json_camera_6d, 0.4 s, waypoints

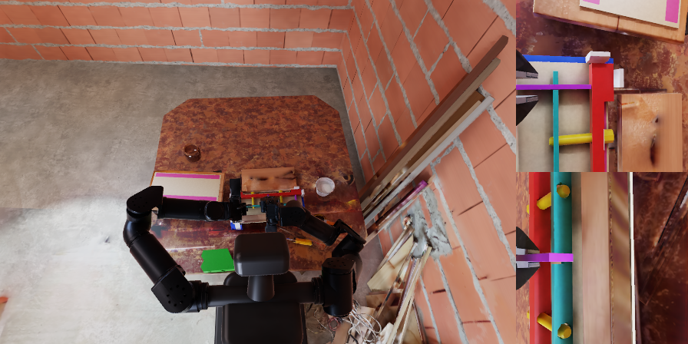R 49 129 1317, -3 -17 98, -100 4 -2, 6. L -90 178 1276, -1 17 99, 100 -5 2, 17. Camera 1328, -1 -50 -87
{"right": {"position": [0.049, 0.129, 1.317], "rotation": [0.037, 0.984, 0.175, -0.999, 0.041, -0.020], "gripper": 0.006}, "left": {"position": [-0.090, 0.178, 1.276], "rotation": [-0.053, -0.985, 0.165, 0.999, -0.051, 0.021], "gripper": 0.017}}

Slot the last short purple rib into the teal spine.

{"right": {"position": [0.047, 0.132, 1.319], "rotation": [0.040, 0.984, 0.175, -0.999, 0.044, -0.016], "gripper": 0.000}, "left": {"position": [-0.090, 0.178, 1.277], "rotation": [-0.053, -0.985, 0.165, 0.998, -0.050, 0.021], "gripper": 0.018}}
